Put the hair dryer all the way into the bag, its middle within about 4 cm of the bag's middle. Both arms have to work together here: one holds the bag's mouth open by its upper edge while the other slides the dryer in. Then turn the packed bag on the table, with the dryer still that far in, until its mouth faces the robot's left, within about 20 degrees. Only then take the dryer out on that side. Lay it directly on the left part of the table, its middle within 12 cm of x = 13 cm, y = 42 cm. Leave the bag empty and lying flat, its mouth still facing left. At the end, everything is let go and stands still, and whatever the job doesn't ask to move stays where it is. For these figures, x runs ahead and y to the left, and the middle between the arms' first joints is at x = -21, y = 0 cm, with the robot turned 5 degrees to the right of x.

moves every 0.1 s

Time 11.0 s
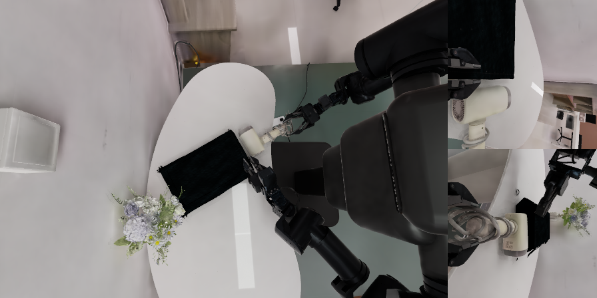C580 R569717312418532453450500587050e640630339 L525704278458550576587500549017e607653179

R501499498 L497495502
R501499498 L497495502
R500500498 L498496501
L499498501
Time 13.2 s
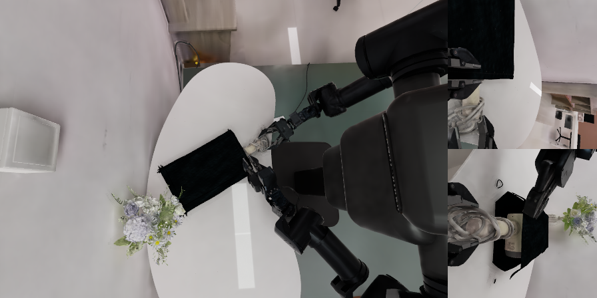C580 R541718295420532449446500584050e633637338 L524703278457549576587500549017e607653179

R470497485
R470497485e484512502
R468498484499501502490e481514503
R472497486
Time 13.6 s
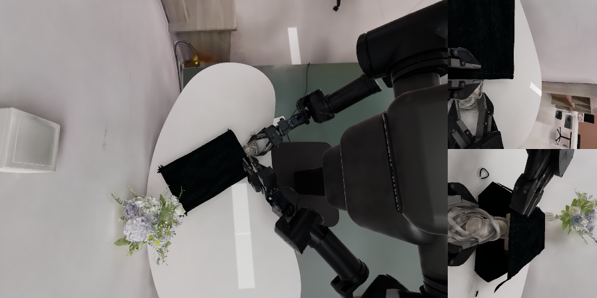C580 R530718288419530449447500585050e627642337 L524703278457549576587500549017e607653179

R471498486498500502490
R468499484
R474498487499500502490
R474497487499500503490e479512500
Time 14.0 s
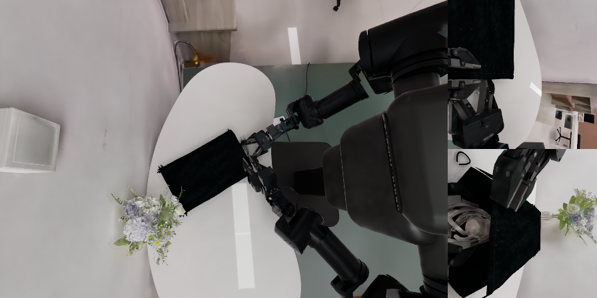C580 R519718283418528449447500585049e621647334 L524703278457549576587500549017e607653179

R472500485498500502490e476513500
R477499489
R480499492499500502490
R482500491
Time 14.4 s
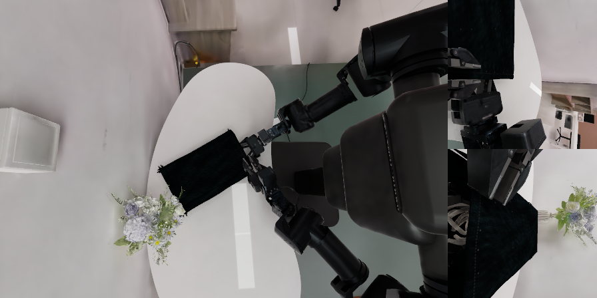C580 R511719278418525448446500584049e614651333 L524703278457549576587500549017e607653179

R482499491499501502490
R487500493e484505504
R489500495e485504507
R491501496
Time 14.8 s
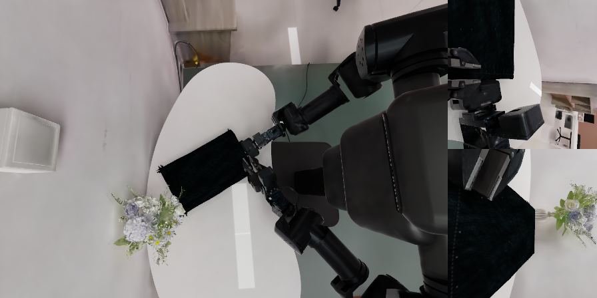C580 R506719275418523448447500585049e609653333 L524703278457549576587500549017e607653179

R492501497
R493501497499500501490
R493501497
R493501497e489502504
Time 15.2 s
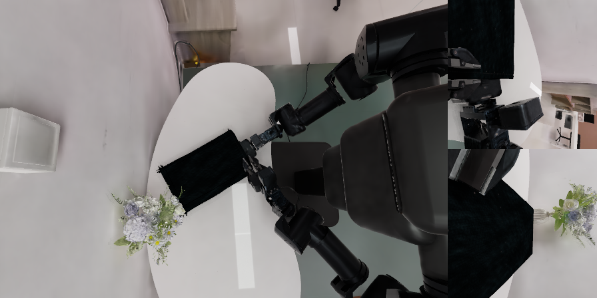C580 R504719274417522448447500585049e606654332 L524703278457549576587500549017e607653179

R494502497e489502505
R497502499
R498502500
R499502501
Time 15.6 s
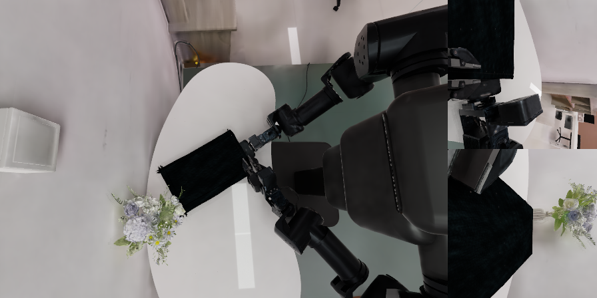C580 R503719273417522448447500585049e604654334 L524703278457549576587500549017e607653179

R499502501
R499502501
R499502501
hold
R500501501
R500501501
R500502501
R500502501
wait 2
R500501501500501500528
R500501501500501500528
R500500501500500500525
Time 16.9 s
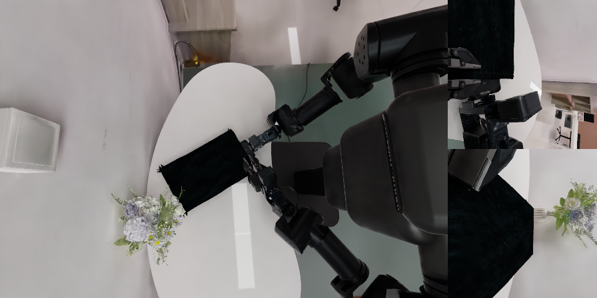C580 R503719274417522448447500585072e604654333 L525703278457549576587500549017e607653179

R500499500500500500508 L498499499
L498499499
L498500499
L498500499
L498500499
R510499507
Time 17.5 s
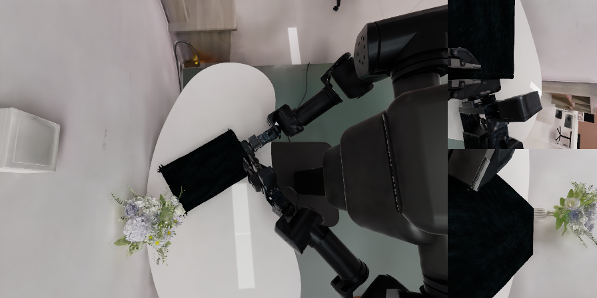C580 R503719274417522448447500585076e605654334 L525703278457549576587500549017e607653179

R520498513501500499500
R528498518501500498500
R532497520501500497500
R523499515
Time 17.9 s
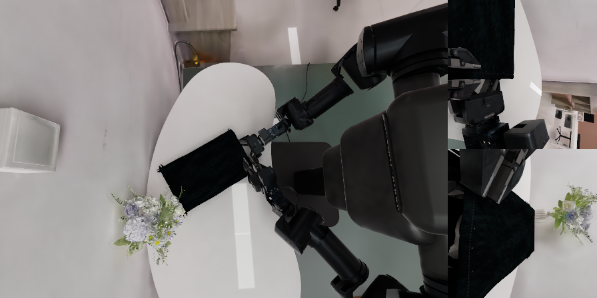C580 R513717280418524448447500585076e612649340 L525703278457549576587500549017e607653179

R523498514502500498500
R527494516
R524498514
R525498513501499498500
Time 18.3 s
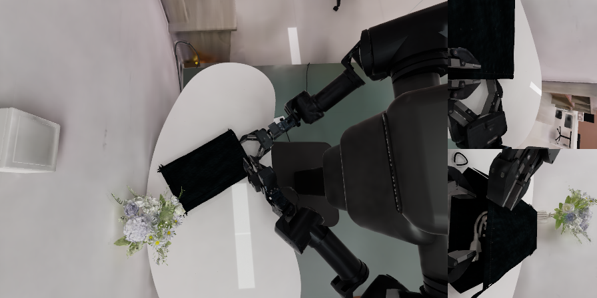C580 R522715285418526449447500585076e618644345 L525703278457549576587500549017e607653179

R524495514
R524497514501500498500
R525486515501500497500
R529474517501500497500
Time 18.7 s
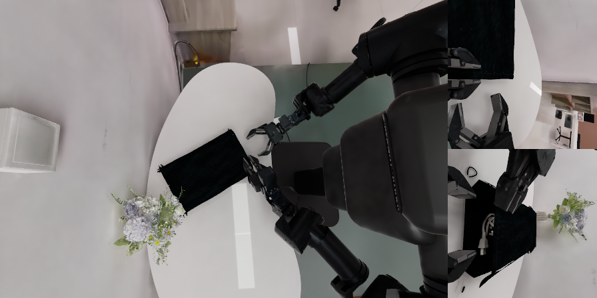C580 R531710291418528449447500585076e623638351 L525703278457549576587500549017e607653179

R521484511
R510497503
hold
hold
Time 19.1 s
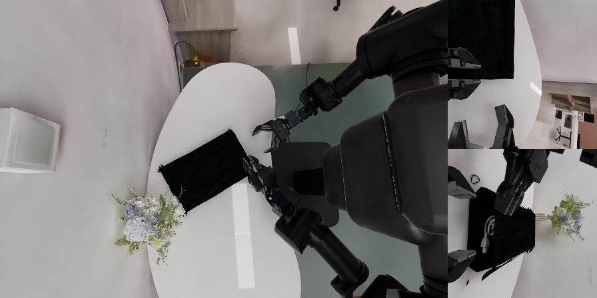C580 R535707292419529449447500585076e626633355 L525703278457549576587500549017e607653179

hold
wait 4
R498498502501492500500 L500504500
R496495504501484500500 L500508500
R492493508502482501495 L500506500500500500529
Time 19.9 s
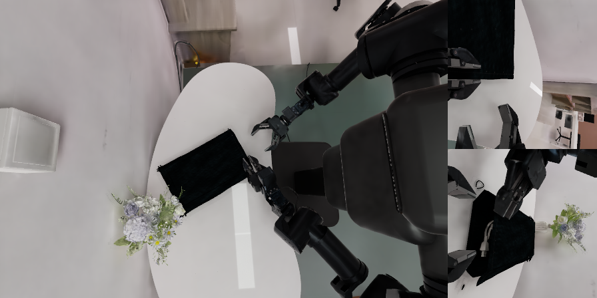C580 R535707293426530440438501578076e623631359 L525705278457549576587500549017e607653179

R491492507502482501495 L501503500500500500529
R491492506502481501494 L501501500500501500523
R491492507502481501500 L502501501500501500507
R490493507502481501495 L506491494
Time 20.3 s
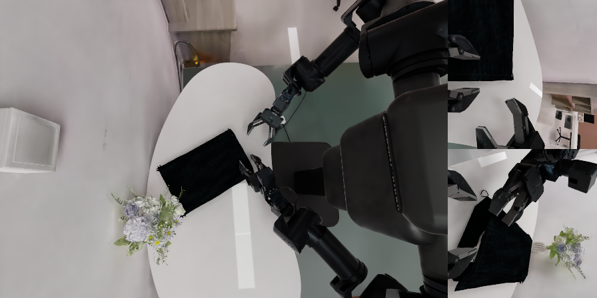C580 R532704295447532421417500556070e612628369 L524704277457549576587501549044e607653178

R491494507502481501500 L510483486
R490494505502482501495 L508486475502501500506
R490495505502484501500 L506494467503502500506
R492497503501489501500 L504501473
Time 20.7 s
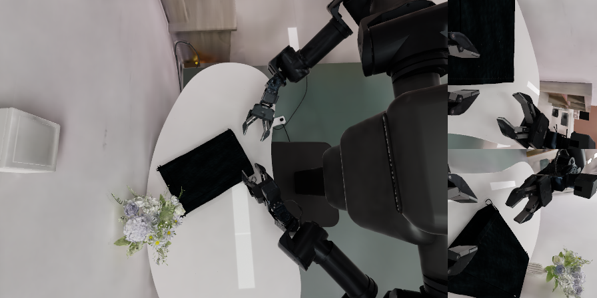C580 R530702297468533411406498534065e602628373 L526700267457546578588500548050e610649170

R492497503501489500500 L503501474501501501508
R493497502501486500500 L503500470503502501507
R490497503502489501500 L502505471501502500505
R490497501501489501494 L502505471501502500508
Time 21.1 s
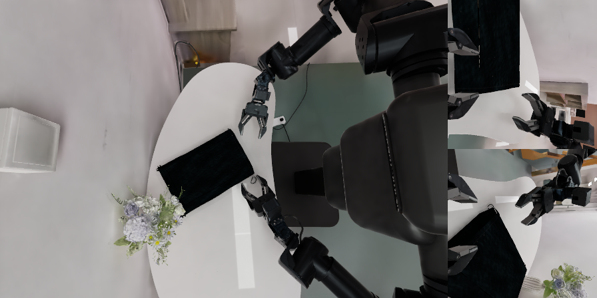C580 R528701298484535408401499517064e596629374 L526699257458543580589500546058e611644163

R491497500501486500494 L502503468503502501507
R489497500501489501495 L501505471
R487497499501489501495 L497507472501502500507
R489498498501486500500 L494507470503503501506
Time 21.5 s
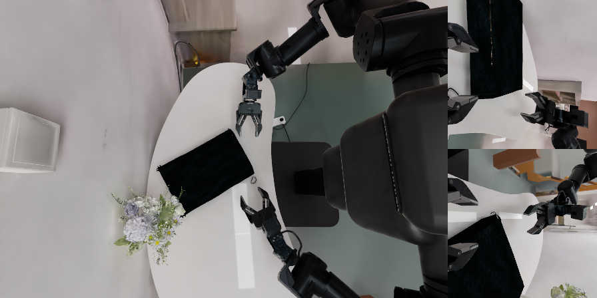C580 R526700299502537407400499497057e589632372 L525700245460539583590499544066e610641157

R487497498500490501500 L492508473
R486497497500489501500 L488510477502502501506
R489499496500486500500 L483511477504503502506
R486497495500489501500 L483512478
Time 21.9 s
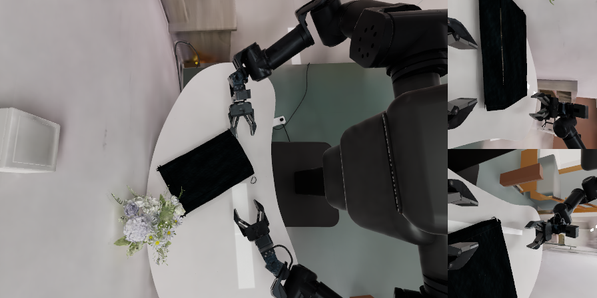C580 R522699298519537409402500480055e580637368 L520704235462535585591500541073e606641156

R486498496501489501494 L481511484502501501500
R488499496501488501494 L480511487503502501500
R487498495500489501500 L479512487502502501500
R492499496500494501500 L488507493
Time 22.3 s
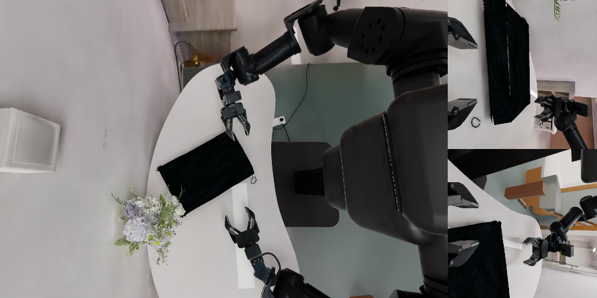C580 R518699298532538413406500465050e571640363 L512708229463532587592500539074e600645158

R493499497500495501500 L490506495501501501506
R496500498500494500500 L492506496502501501506
R494499496500494500500 L491506495502501500505
R495500497500495500500 L493505496
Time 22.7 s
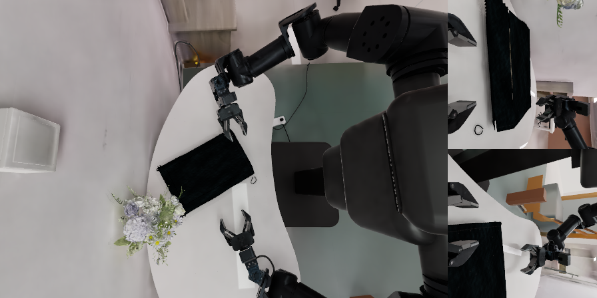C580 R516699297539539416409500458050e567641360 L508710227464530588592500538079e596647160

R496500497500496501500 L494504497
R497500498500497501500 L496503499501501500500
R498500498500497500500 L497503499
R498500498500496500500e488496499 L496504499
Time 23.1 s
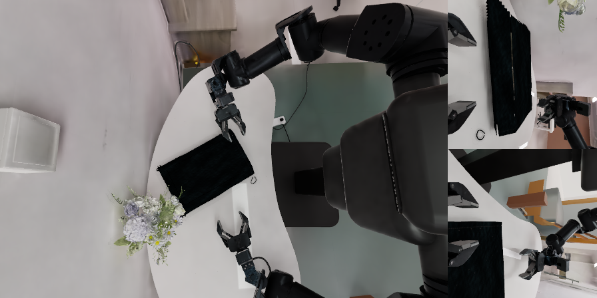C580 R515699297542539418411500454050e564641359 L506712225464529589593500538080e593648162

R498500498500496500500e487495500 L497503499501501500500
R497500501501497500500 L498502499
R498500501 L499502500
hold
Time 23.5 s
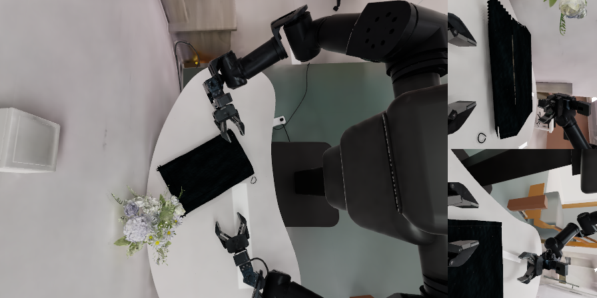C580 R514699297544539419412500452050e561640359 L504712225464528589593500538080e591649163

L502500502
L503501502
L503501502
L502500501
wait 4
R501506498
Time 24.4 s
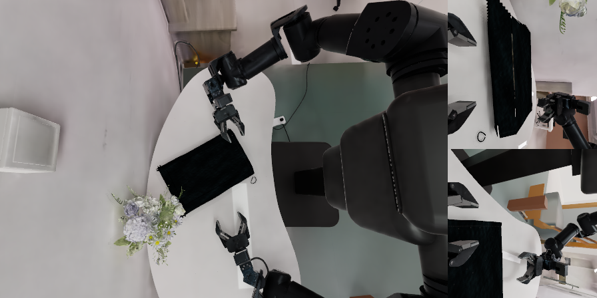C580 R515699297544539419412500452050e561640358 L505712225464528589593500537080e591649163

R501510496
R502510495
R501508496
R501507497
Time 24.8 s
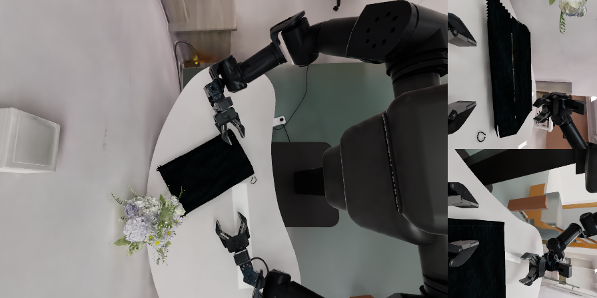C580 R515703295545539419412500452050e560642355 L505712225464528589593500537080e591649163

R501504498e495496502
R500505499e494496502
R499507503
R499507502
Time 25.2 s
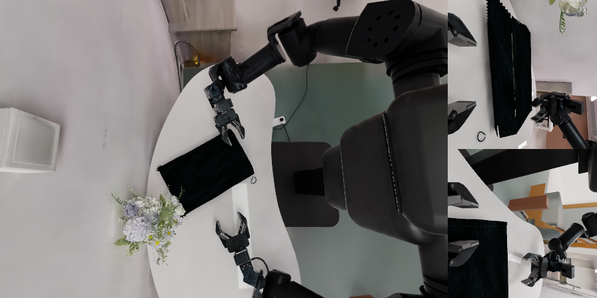C580 R515705295545539419412500452050e558641355 L505712225464528589593500537080e591649163

R500504499
R500502499501500500460
R500501500501500500460
R501501501500500500463
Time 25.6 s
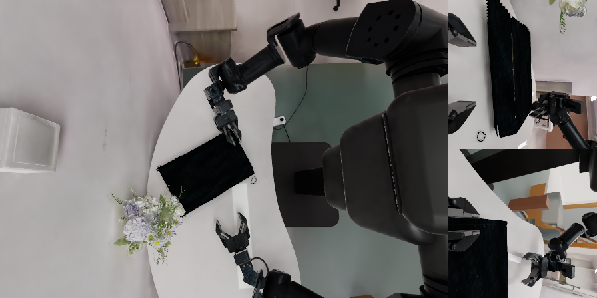C580 R515705294545539419413500451018e558642354 L505712225464528589593500537080e591649163

R501502502500500500482
R501502502501501500484
R501502501501500500484
R501501501500500500484
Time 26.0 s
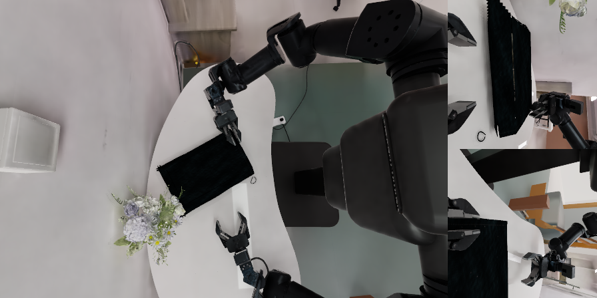C580 R515705294544539419412499452017e558642354 L505712225464528589593500537080e591649163

hold
hold
hold
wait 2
R507498498501504499490
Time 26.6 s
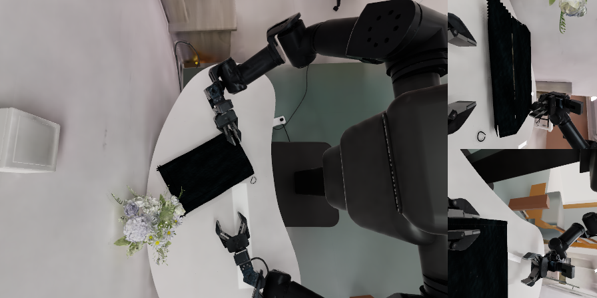C580 R515705294543539419412500453017e559641355 L505712225464528589593500537080e591649163

R513495495501509499490
R520495494500511500490
R523496492499512500490
R525497488499514500490
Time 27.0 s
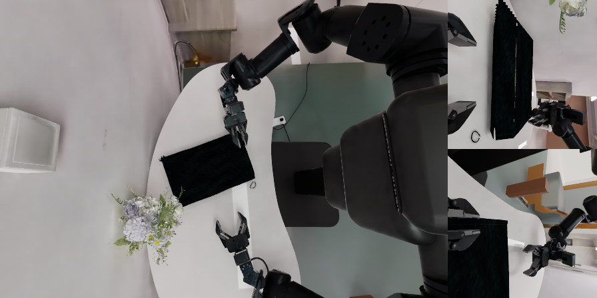C580 R521705291527540412405500470017e570638365 L505712225464528589593500537080e591649163

R526497486499515500490
R526497484499516499490
R524497482499517499490
R522497480499517499490
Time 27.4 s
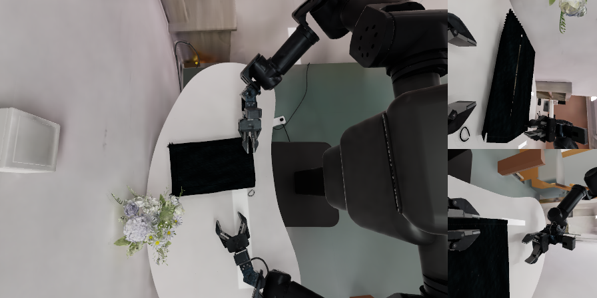C580 R528705285507540409400499493018e581633371 L505712225464528589593500537080e591649163

R520497479499517499490
R516496478499517499490
R513495477499517500490
R509495477498517500490
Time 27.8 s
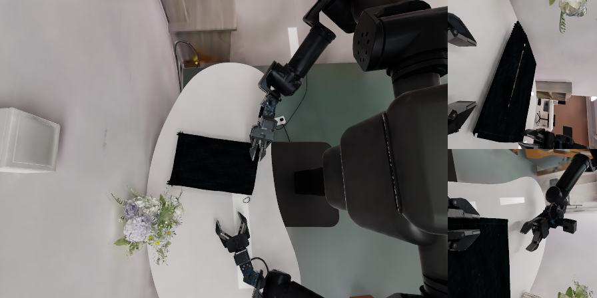C580 R534705276479541411403499522018e592631373 L505712225464528589593500537080e591649163

R507495476498518499490e525507491
R502495475498518499490e525510487
R500495475497518500490
R495495476498519500490
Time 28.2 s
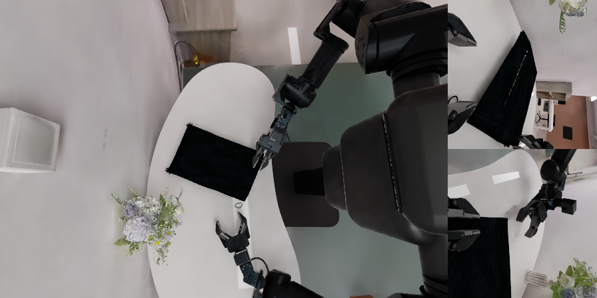C580 R534705268456540420412499547018e600634368 L505712225464528589593500537080e591649163

R493495477498519499490
R490495478498518500490
R488495480498518500490
R485495482498519500490
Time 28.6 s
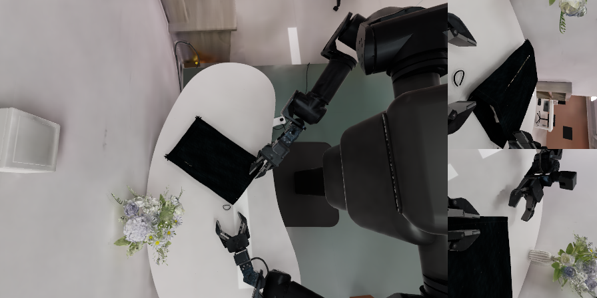C580 R530705262439540432425498566018e607640360 L505712225464528589593500537080e591649163

R482495483498519500490
R480495485497519500490
R478495488497519500490
R476496491498519500490
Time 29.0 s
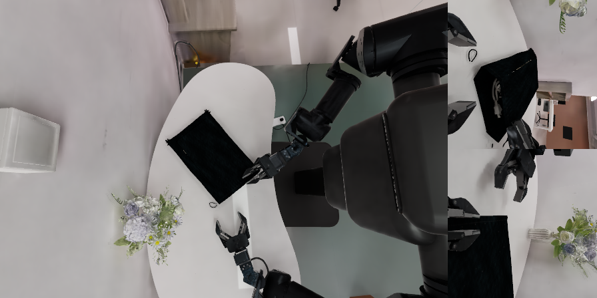C580 R523705258423540451446499584018e612646347 L505712225464528589593500537080e591649163

R473495493499519500490
R473495496499518500490
R474494499498516501490e501510468
R478494500498513501490
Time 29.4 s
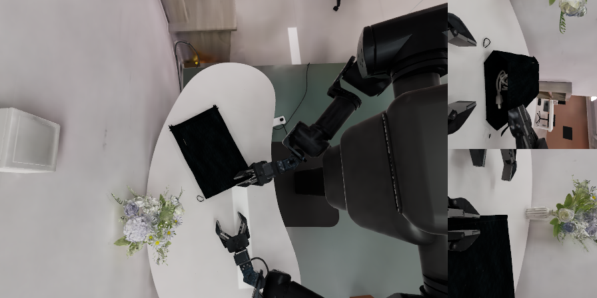C580 R514705256413540473470500595019e614651332 L505712225464528589593500537080e591649163

R482494501499510501490
R484494502499508501490
R486494503499507501490
R487494503499506501490e487505499
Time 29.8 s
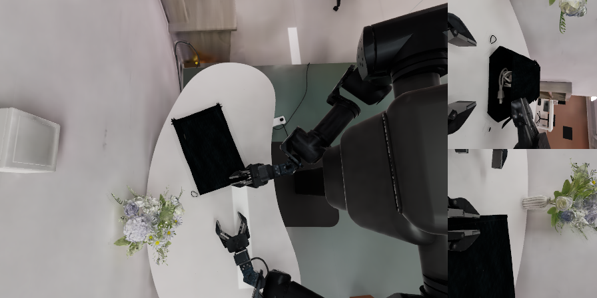C580 R509704257410540482480500598019e613653327 L505712225464528589593500537080e591649163

R488495502499506501490e485505502
R488494501500504502490
R489494501499505501490
R491494500499504501490
